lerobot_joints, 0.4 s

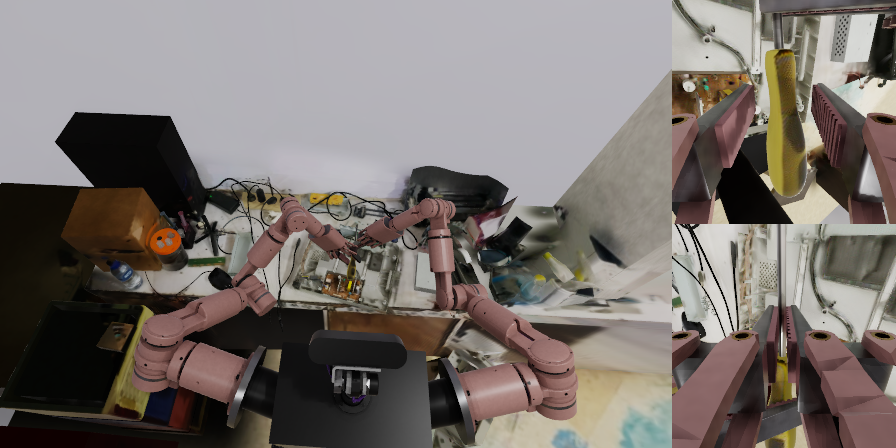R joints -39 104 107 -70 21 104 25, 476 -10 166, 7 57 -82, -8 -81 -58, 5. L joints -139 -111 109 -83 -36 101 -54, 418 3 163, -6 -58 -82, -8 -81 58, 39. Camera -154 25 1254, 55 3 -84, 6 -100 0
{"right_j1.pos": -39.1, "right_j2.pos": 104.1, "right_j3.pos": 106.9, "right_j4.pos": -69.9, "right_j5.pos": 20.9, "right_j6.pos": 103.6, "right_j7.pos": 24.7, "right_grip.pos": 6, "left_j1.pos": -138.7, "left_j2.pos": -110.7, "left_j3.pos": 109.3, "left_j4.pos": -82.9, "left_j5.pos": -36.2, "left_j6.pos": 101.0, "left_j7.pos": -54.4, "left_grip.pos": 48}

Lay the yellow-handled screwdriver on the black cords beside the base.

{"right_j1.pos": -39.1, "right_j2.pos": 104.1, "right_j3.pos": 106.9, "right_j4.pos": -69.9, "right_j5.pos": 20.9, "right_j6.pos": 103.6, "right_j7.pos": 24.7, "right_grip.pos": 0, "left_j1.pos": -138.6, "left_j2.pos": -110.8, "left_j3.pos": 109.4, "left_j4.pos": -82.6, "left_j5.pos": -36.0, "left_j6.pos": 100.7, "left_j7.pos": -54.3, "left_grip.pos": 0}
